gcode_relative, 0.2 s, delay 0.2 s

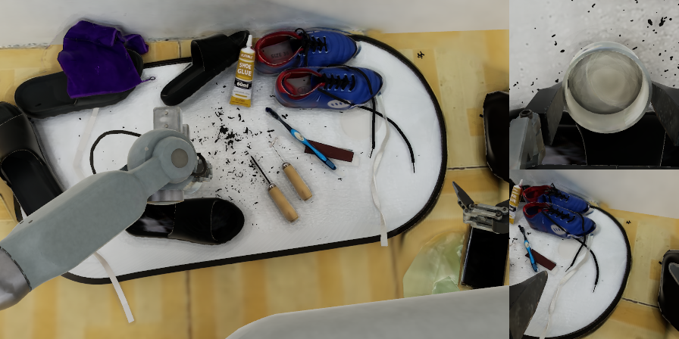R 302 -342 233, 80 19 -57, 24 -97 1, 101. L 400 140 49, 17 -1 -99, -8 -100 0, 64. Camera 104 45 1203, 24 -3 -97, -12 -99 0

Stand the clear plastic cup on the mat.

T2 G91 G1 X-0.5 Y-5.6 Z0.6 A0.0 B0.0 C-0.5 S62.5
